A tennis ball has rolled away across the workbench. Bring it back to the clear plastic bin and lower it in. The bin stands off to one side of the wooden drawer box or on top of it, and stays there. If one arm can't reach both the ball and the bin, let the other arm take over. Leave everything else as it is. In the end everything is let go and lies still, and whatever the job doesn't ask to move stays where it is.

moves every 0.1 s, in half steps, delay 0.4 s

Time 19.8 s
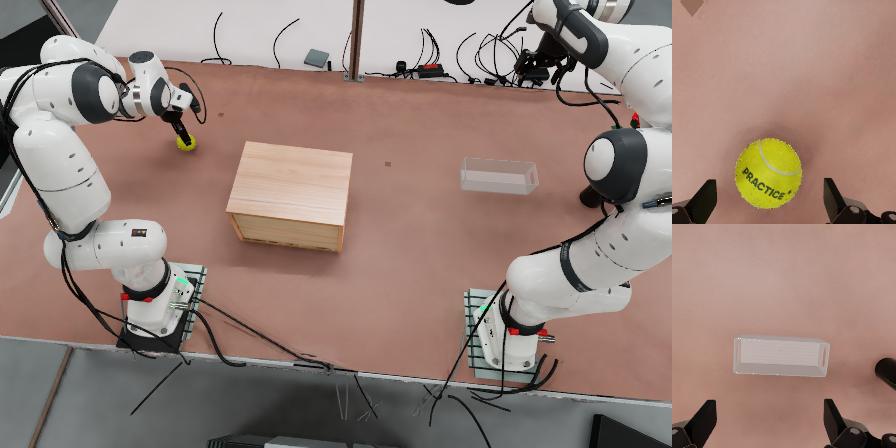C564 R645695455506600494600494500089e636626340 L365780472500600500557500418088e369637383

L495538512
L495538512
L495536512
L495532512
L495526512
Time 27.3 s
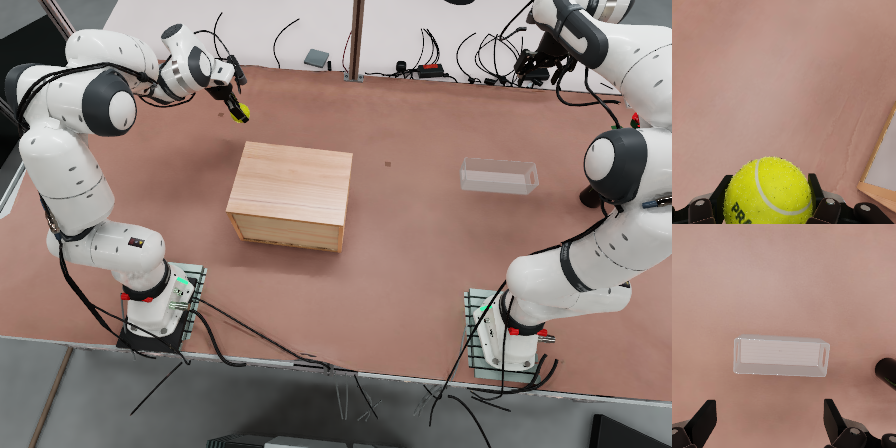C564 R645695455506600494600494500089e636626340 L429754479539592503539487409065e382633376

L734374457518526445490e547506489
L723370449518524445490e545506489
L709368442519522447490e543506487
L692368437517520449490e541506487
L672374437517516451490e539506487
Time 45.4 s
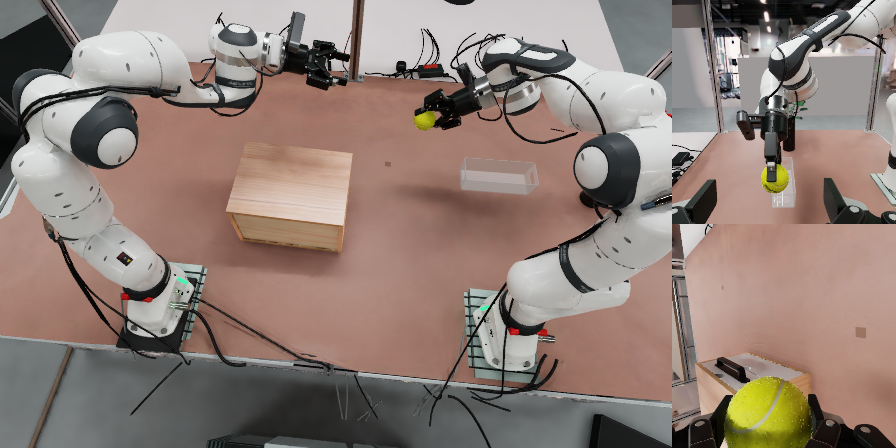C564 R568725450424564506563576488065e631626341 L514679451598517491491500400088e391627360

R686590488498492442490e523508519
R674578489501492446490e523508517
R658566490501490450490e521508517
R640556491503490456490e521508515
R622546494503488460490e519506515
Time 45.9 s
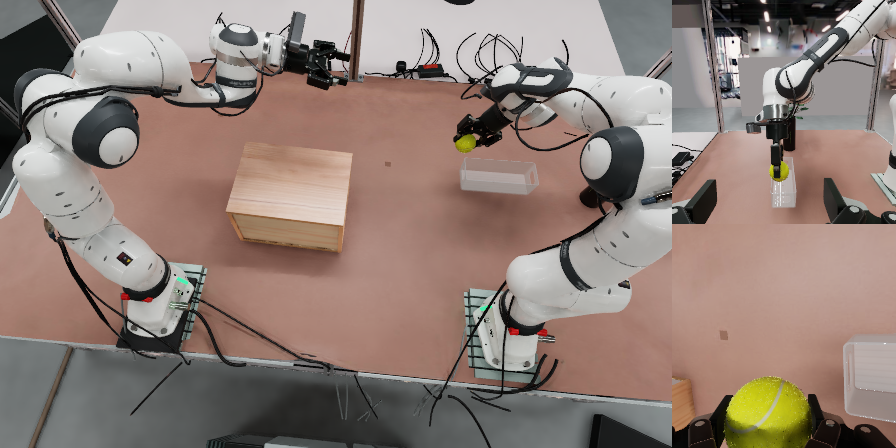C564 R612750445460592501591540485065e636627342 L515680452598517491491500400088e391628361

R604538497504488466490e517506513
R582530501504488472490e515506513
R561524506505490478490e513506513
R541518511503490484490e511506513
R523514515503492490490e509506513
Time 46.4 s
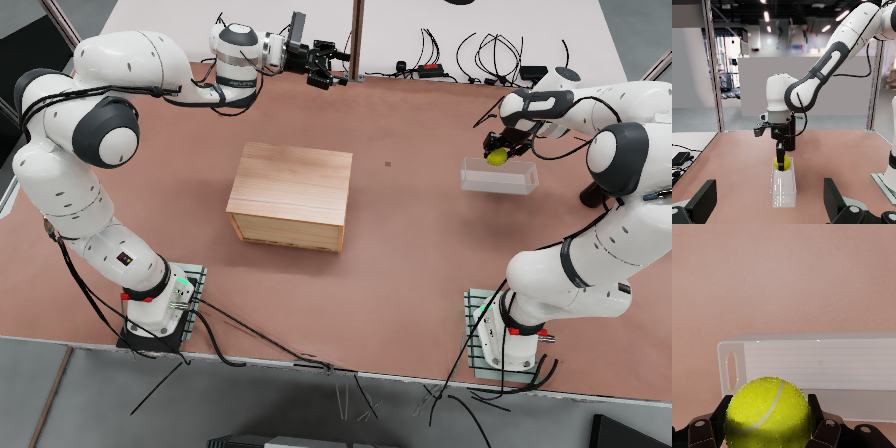C564 R639760440486599499598514488065e639627343 L515680452598517491491500400088e391628361

R511510517504494494490
R505510520504494496490
R505510520504494496490
R503510520504494496490
R503510520504494496490
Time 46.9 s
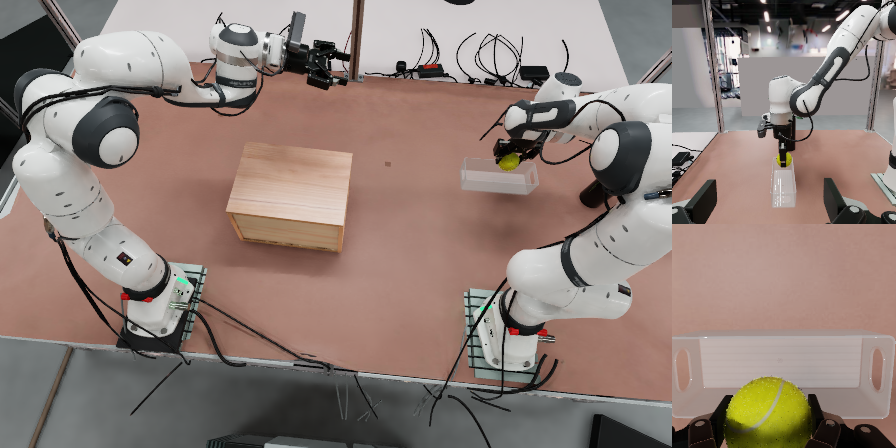C564 R651763437498600498600502491065e641627343 L515680452598517491491500400088e391628361

R503510518504494496490
R503506514
R503502510
R502498506
R502496506
R500496504
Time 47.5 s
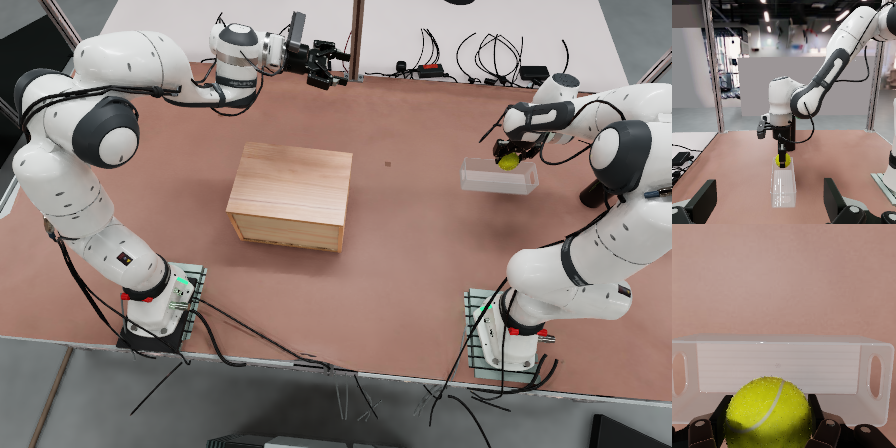C564 R651765439499600500600501494065e641628344 L515680452598517491491500400088e391628361

hold
hold
hold
hold
hold
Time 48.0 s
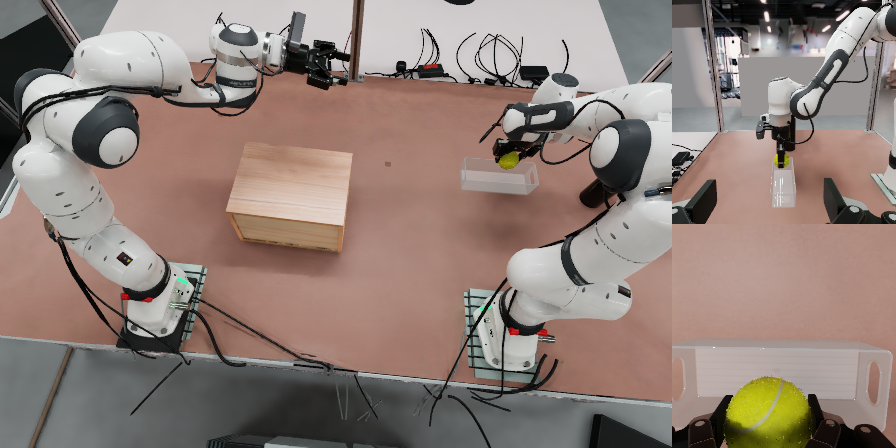C564 R651765440500600501600500495065e642628345 L515680452598517491491500400088e391628361

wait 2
R500530496
R500558494
R500580496
R500574498
R500568500
R502556500
R504544502
R506538502
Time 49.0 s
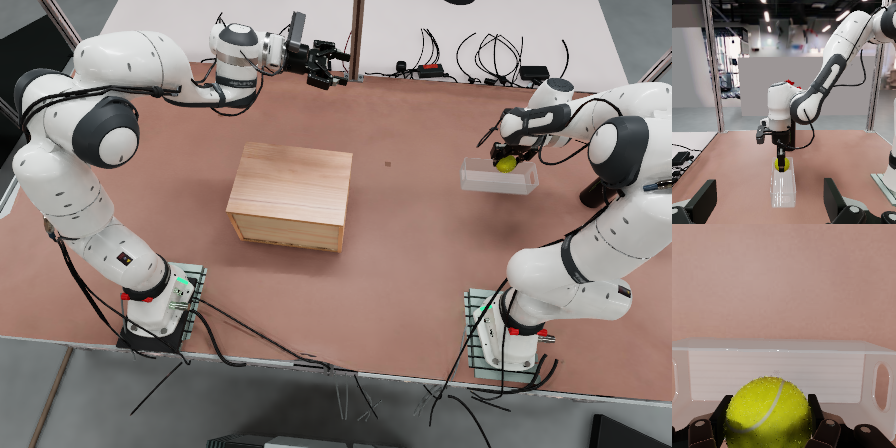C564 R651771439500600499600500495065e643630349 L515680452598517491491500400088e391628361

R506530504
R504526504
R504522504
R504520504
R504520506
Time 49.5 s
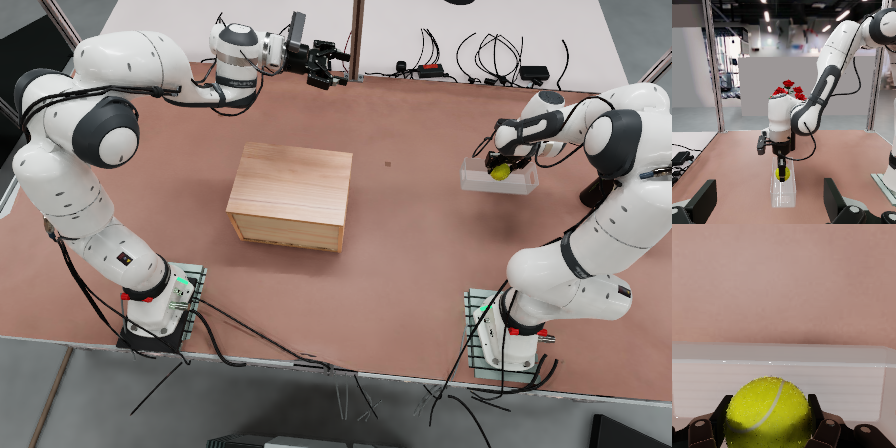C564 R651781439499600498600501495065e645634355 L515680452598517491491500400088e391628361

R504520506
R502516506
R502510506
R502504506
R502502506
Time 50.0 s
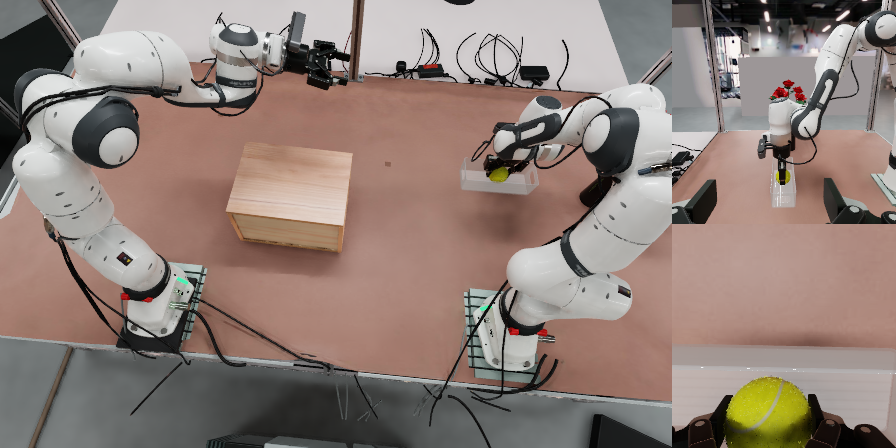C564 R651785439499600499600501494065e646635357 L515680452598517491491500400088e391628361

R502500506
hold
hold
hold
R502502496
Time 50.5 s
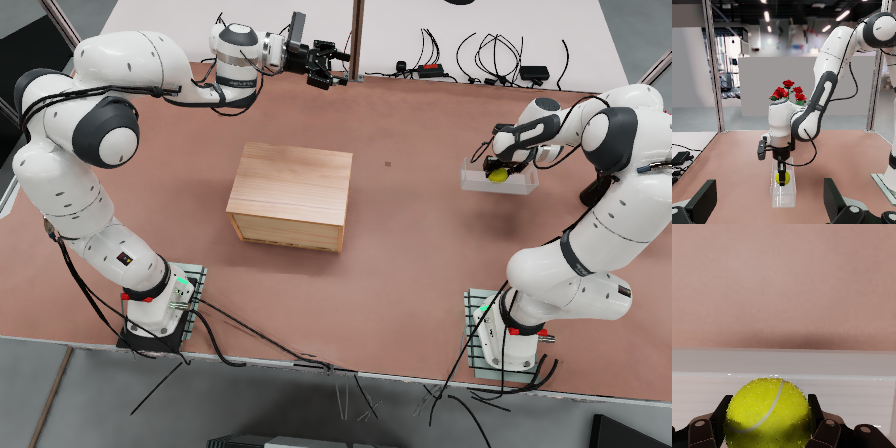C564 R651787439499600499600501494065e647636359 L515680452598517491491500400088e391628361

R502502496
R500502496
R500500496
R500500496
R500498496500500500523
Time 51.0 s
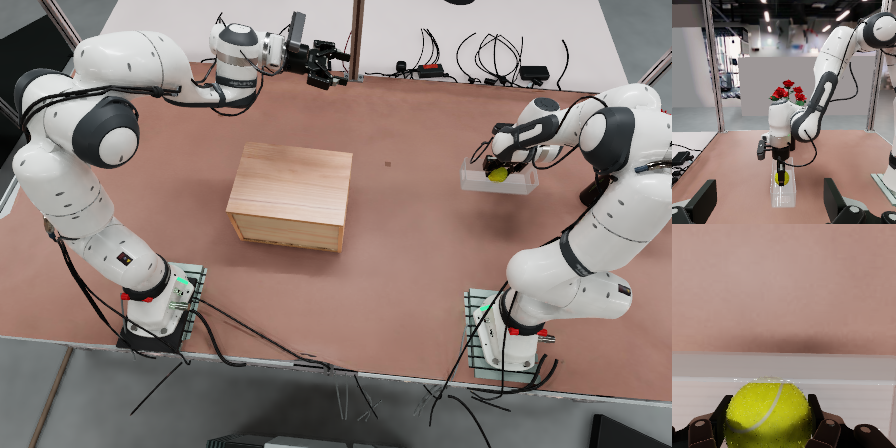C564 R651787440500600500600500494065e646637359 L515680452598517491491500400088e391628361

R500498496500500500523
R500498498500500500523
R500498498500500500517
hold
hold
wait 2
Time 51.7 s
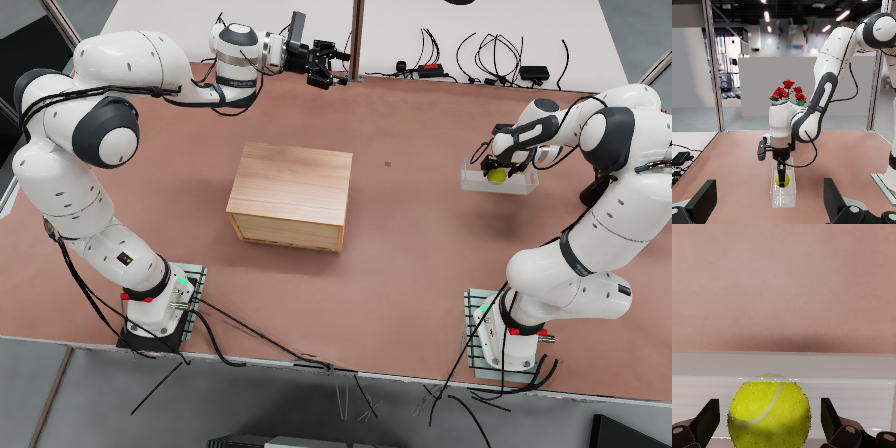C564 R651787440500600500600500494086e646637359 L515679452598517491491500400088e391627361

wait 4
R500456500
R500416500
R500380498
R497358492
R495350488
R493352486
R491398487496498506500
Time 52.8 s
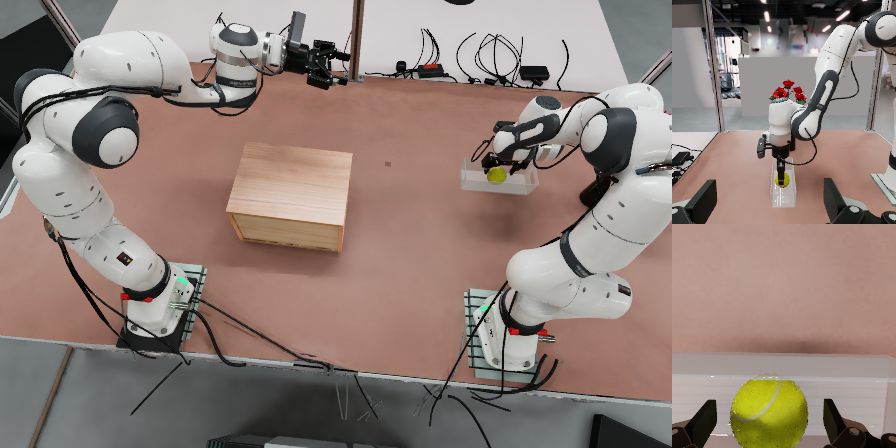C564 R652783441501600501600499495088e645635356 L515679452598517491491500400088e391627361

R491444489496498506500
R490482493497496508500
R490504495497496508500
R488510495495496510500
R490506499497496508500
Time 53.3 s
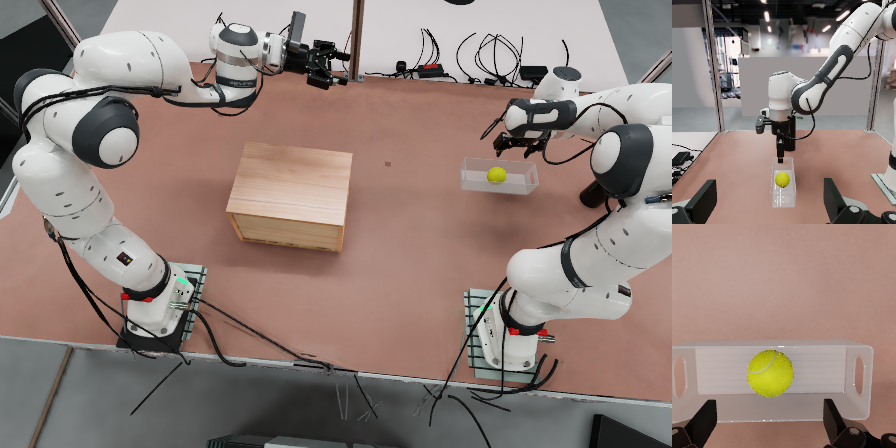C564 R652758440504600502600496492088e640626341 L515679452598517491491500400088e391627361

R492504503497496508500
R494502504
R496502506
R499500508
R499500510
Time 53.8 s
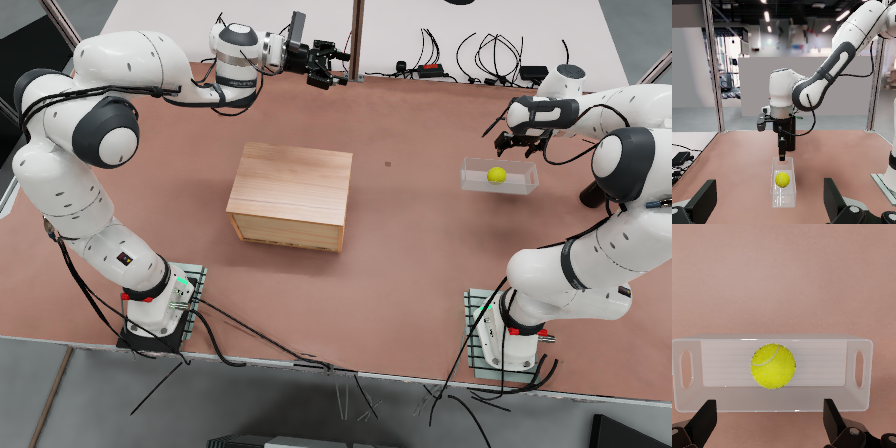C564 R652756439502600501600498493088e639626339 L515679452598517491491500400088e391627361

R501500508
R500500504
hold
hold
hold
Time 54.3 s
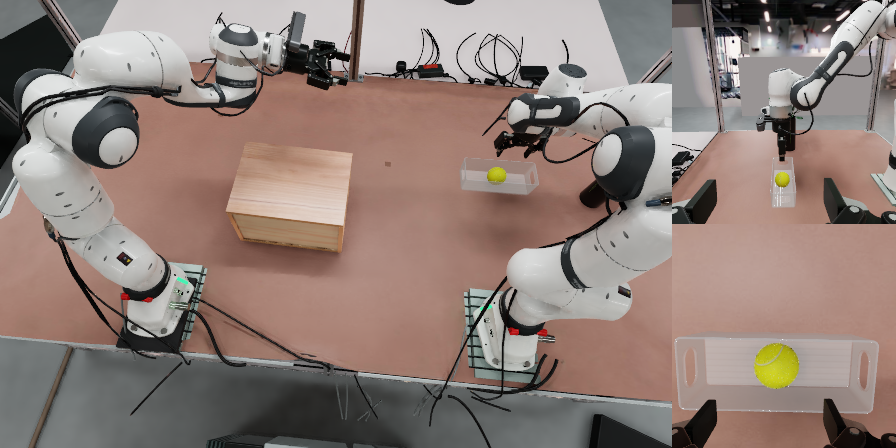C564 R651757439500600500600500494088e640626340 L515680452598517491491500400088e391627361

hold
hold
hold
hold
hold
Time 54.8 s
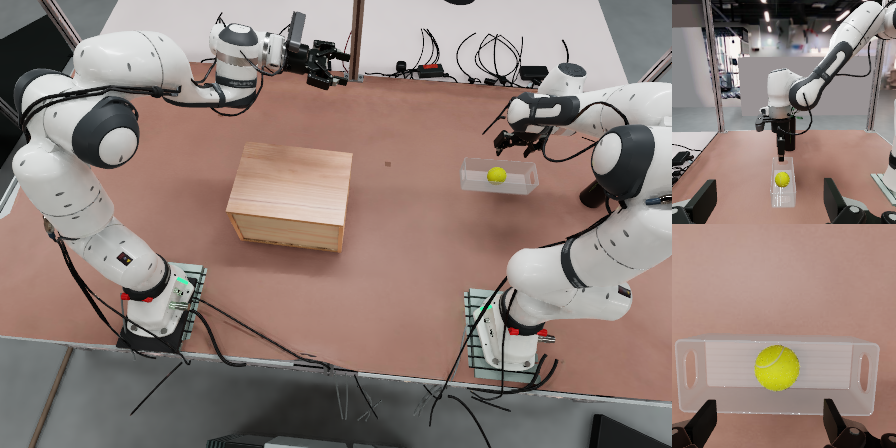C564 R651757440499600500600501494088e640626340 L515680452598517491491500400088e391627361

hold
hold
hold
hold
hold
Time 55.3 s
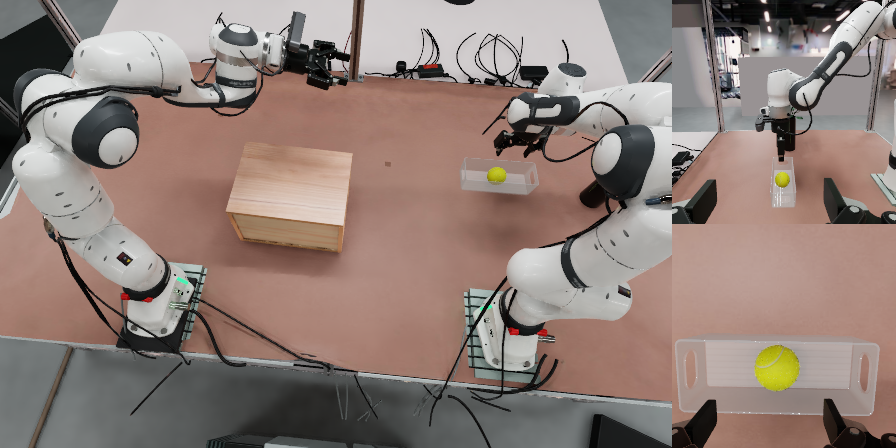C564 R651757440499600500600501494088e640626340 L515680452598517491491500400088e391627361

hold
hold
hold
hold
hold
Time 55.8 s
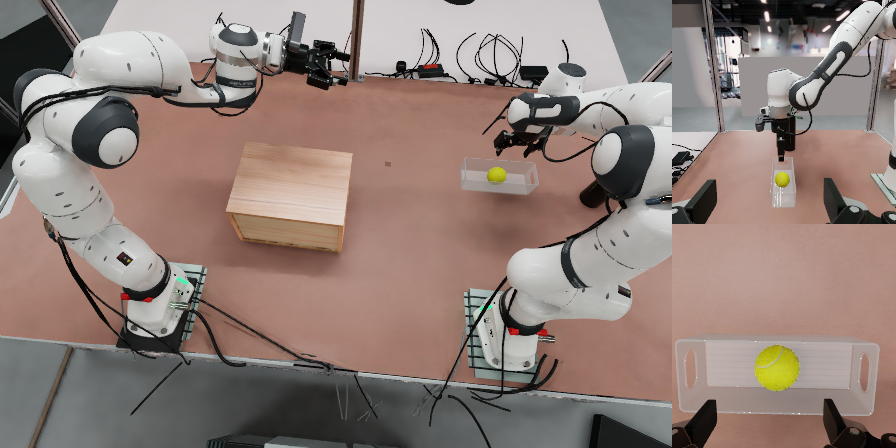C564 R651757440499600500600501494088e640626340 L515680452598517491491500400088e391627361

done
